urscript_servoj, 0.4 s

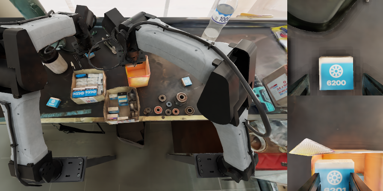R joints 44 134 122 -58 13 31, 415 36 107, 40 7 -91, 18 -98 0, 34. L joints -10 139 113 -47 -18 -43, 537 268 32, 33 25 -91, 58 -81 -1, 63. Camera 52 -2 548, 41 -3 -91, -2 -100 2
servoj([0.7704, 2.3387, 2.1308, -1.0065, 0.2341, 0.5414]) # right
rq_move(166) # right
servoj([-0.1713, 2.4237, 1.9803, -0.8251, -0.3087, -0.7439]) # left
rq_move(91) # left

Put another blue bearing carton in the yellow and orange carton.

servoj([0.7754, 2.3182, 2.1053, -0.9878, 0.2383, 0.5483]) # right
rq_move(175) # right
servoj([-0.1671, 2.4542, 1.9946, -0.8041, -0.3088, -0.7443]) # left
rq_move(93) # left
